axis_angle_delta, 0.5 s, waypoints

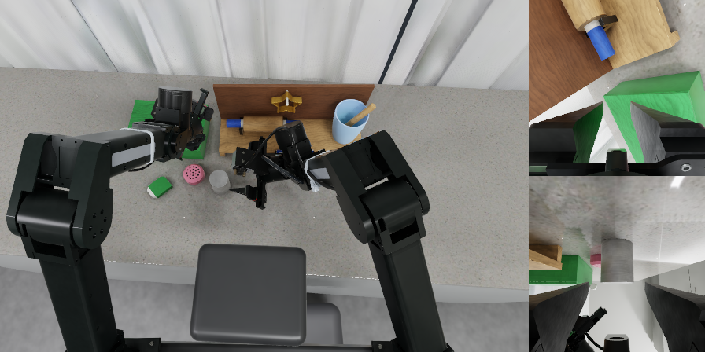R 388 72 65, 3 86 -52, -100 4 0, 64. L 523 153 100, 63 -14 -77, -65 45 -61, 32. Camera 90 -10 814, 37 2 -93, 0 -100 -2

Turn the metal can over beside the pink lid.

right position: -0.1 0.2 -0.1; rotation: 0.96 -0.20 0.21 1.0; gripper: 6.4
left position: -0.3 0.7 0.3; rotation: 0.63 0.03 -0.78 6.0; gripper: 3.2
